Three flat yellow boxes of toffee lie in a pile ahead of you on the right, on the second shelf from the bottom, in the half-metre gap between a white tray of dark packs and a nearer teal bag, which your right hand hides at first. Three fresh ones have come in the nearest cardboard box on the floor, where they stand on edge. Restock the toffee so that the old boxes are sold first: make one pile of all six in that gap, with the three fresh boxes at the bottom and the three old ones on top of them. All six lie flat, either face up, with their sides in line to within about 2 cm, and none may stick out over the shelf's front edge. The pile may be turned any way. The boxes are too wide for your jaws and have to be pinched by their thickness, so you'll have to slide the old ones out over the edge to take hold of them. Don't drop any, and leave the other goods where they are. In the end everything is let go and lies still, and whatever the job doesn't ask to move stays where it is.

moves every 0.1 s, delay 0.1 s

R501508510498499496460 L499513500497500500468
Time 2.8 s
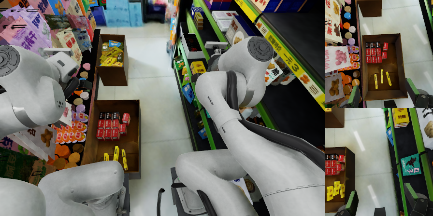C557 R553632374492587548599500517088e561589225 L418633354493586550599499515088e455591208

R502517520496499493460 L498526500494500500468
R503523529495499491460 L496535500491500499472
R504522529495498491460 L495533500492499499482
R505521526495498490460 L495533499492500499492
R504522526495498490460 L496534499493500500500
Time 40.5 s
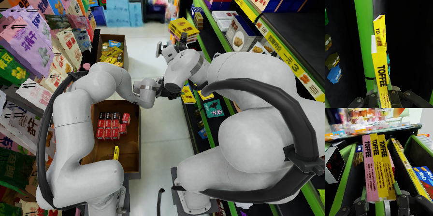C557 R535620437521501598500400501049e556564279 L552718421596526509525404511017e437624346

L530494520505496489490
L530495520505495489490
L528496518505496490490
L524498516504496492490
L519499513503497495490
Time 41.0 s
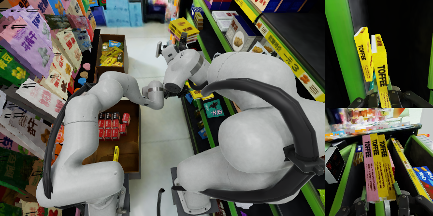C557 R535620437521501598500400501049e556564279 L569716430598505517505400503017e443640349

L515499510502497497490
L512501507501498498490
L509503507501499498490
L507503506
L505501505
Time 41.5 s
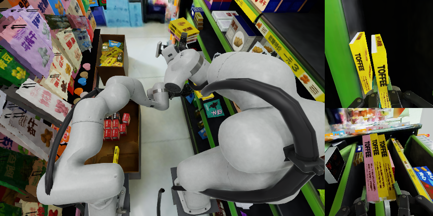C557 R535620437521501598500400501049e556564279 L575717432598501519501400501017e449646349

L504502503
L504503503
L505505502e512499499
L504504503500500501490e512498499
L502500503
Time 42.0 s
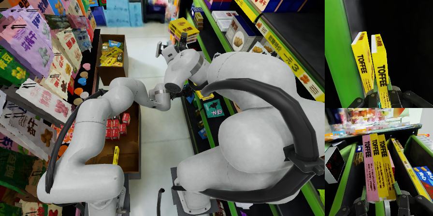C557 R535620437521501598500400501049e556564279 L578719433598501519501400501017e452648349

L499499503
L497500502
L498500501
hold
hold
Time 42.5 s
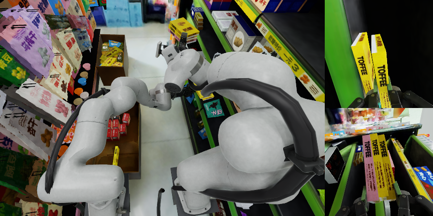C557 R535620437521501598500400501049e556564279 L578719433598502519502400501017e454648349

hold
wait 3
L503503502
L506506502
L507509502500499499490
L505508501
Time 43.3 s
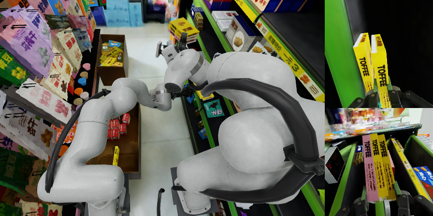C557 R535620437521501598500400501049e556564279 L580721434598501519501400501017e455650348

L501504502500500499519
L500500501500500500519
L500500500500500501519e505495500
L500501500500500501510e505495500
L490500497500495500500
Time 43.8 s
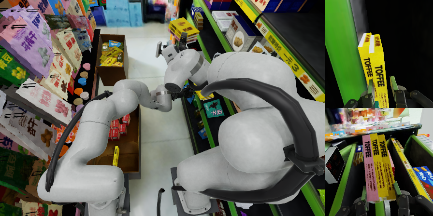C557 R535620437521501598500400501049e556564279 L580722434598501520501400501036e454650348

L480500494500490500500
L476494491500488500500
L482486492500489500500
L499488498500493501500
L510492501500497501500
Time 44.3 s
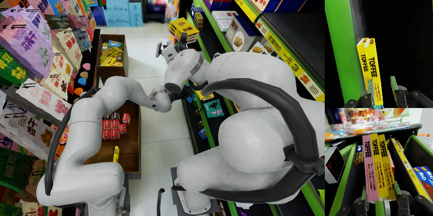C557 R535620437521501598500400501049e556564279 L572718432594500535500400500036e446645349

L514497506e519496499
L512501507e519498499
L510503504
L507502503
L504502504
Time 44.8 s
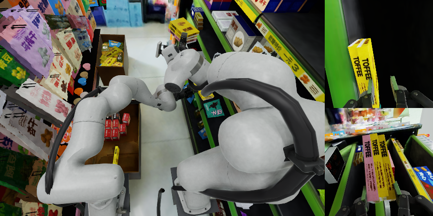C557 R535620437521501598500400501049e556564279 L578716434593500536500400500036e451645349

L505502504
L507502503
L507503503
L505503502
L502503501
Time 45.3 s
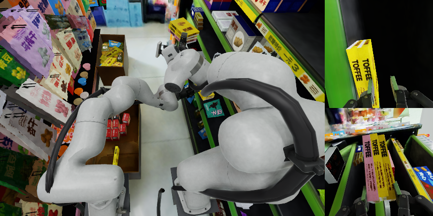C557 R535620437522501598500400501049e556564279 L581716435593500536500400500036e454646349

L500502501
hold
hold
hold
hold
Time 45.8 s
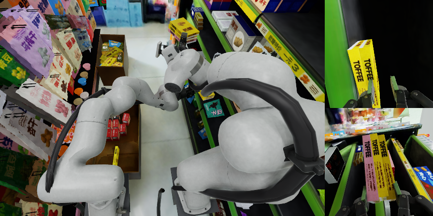C557 R535620437522501598500400501049e556564279 L581717435593500536500400500036e455646349

hold
hold
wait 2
L488497495
L476494491
L466496485498500502500
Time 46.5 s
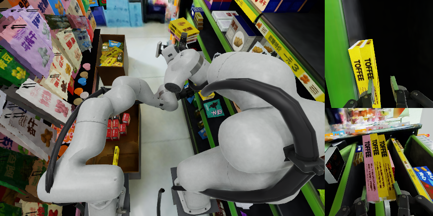C557 R535620437522501598500400501049e556564279 L579717435593501536501400501036e453644349

L466500482495502504500
L471506479492503506500
L472507480492504507500
L470508480492504507500
L470508480492504507500
